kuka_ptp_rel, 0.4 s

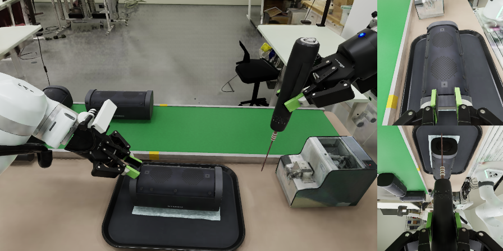R joints 7 -39 -3 -142 51 105 84, 357 -198 324, 1 77 -64, -100 1 -1, 37. L joints -20 -17 2 -151 -70 127 128, 368 125 115, -6 -78 -63, -100 7 0, 30. Camera -51 -4 576, 79 -1 -62, 0 -100 1

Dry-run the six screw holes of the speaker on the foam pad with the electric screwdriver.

R: PTP_REL {A1 -2.13, A2 3.42, A3 -5.96, A4 3.40, A5 -3.87, A6 -4.83, A7 -4.13}
R: GRIP(0.0)
L: GRIP(30.2)
